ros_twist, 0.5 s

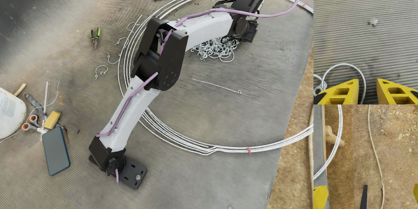R 276 -336 306, 46 0 -89, -1 -100 0, 94. L 627 101 16, 66 -6 -75, -10 -100 0, 19. Camera 53 14 568, 29 40 -87, 47 -85 -24

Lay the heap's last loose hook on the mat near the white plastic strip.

right_twist: {linear: {x: 0.000, y: 0.000, z: 0.000}, angular: {x: 0.00, y: 0.00, z: 0.00}}
right_gripper: {position: 0.094}
left_twist: {linear: {x: 0.000, y: -0.001, z: -0.003}, angular: {x: 0.00, y: -0.01, z: 0.00}}
left_gripper: {position: 0.000}
